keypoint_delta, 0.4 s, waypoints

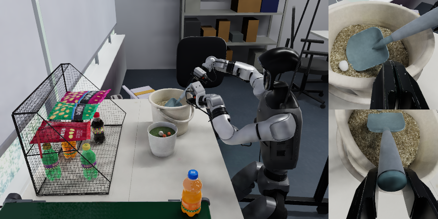R 126 545 1242, -64 68 -37, -75 -45 48, 24. L 112 561 1133, -54 38 75, 81 -2 59, 0. Camera 746, 0 47 88, 100 0 0

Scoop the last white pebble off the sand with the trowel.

R491502482483487509518508486 L500508499502510496502509496
